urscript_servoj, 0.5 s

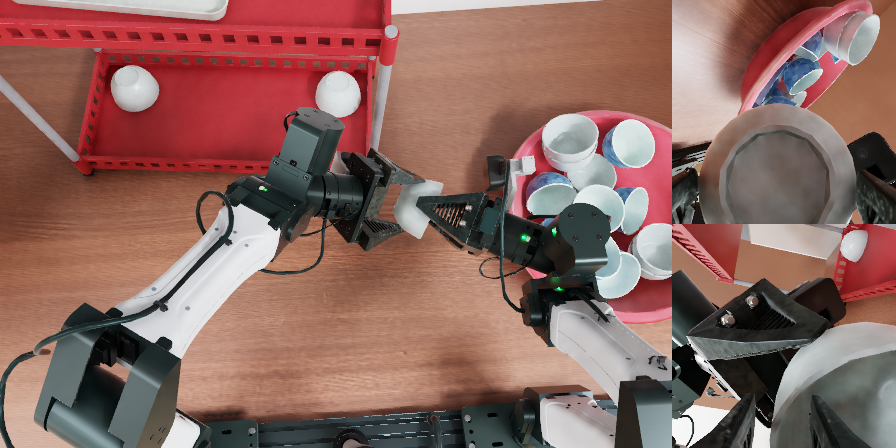R joints -2 75 18 56 -65 77, 283 -99 222, 44 90 -2, 17 -11 -98, 26. L joints -32 96 65 -14 43 -94, 300 -75 194, 6 -86 -51, 67 -35 66, 71. Camera 33 38 899, 33 -2 -95, -6 -100 0
servoj([-0.0309, 1.3005, 0.3094, 0.9724, -1.1267, 1.3500]) # right
rq_move(187) # right
servoj([-0.5668, 1.6674, 1.1334, -0.2501, 0.7563, -1.6486]) # left
rq_move(67) # left

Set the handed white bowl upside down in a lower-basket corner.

servoj([-0.1562, 1.1868, 0.2992, 0.8435, -1.1459, 1.2474]) # right
rq_move(185) # right
servoj([-0.5187, 1.6073, 1.1705, -0.3080, 0.7334, -1.5210]) # left
rq_move(174) # left
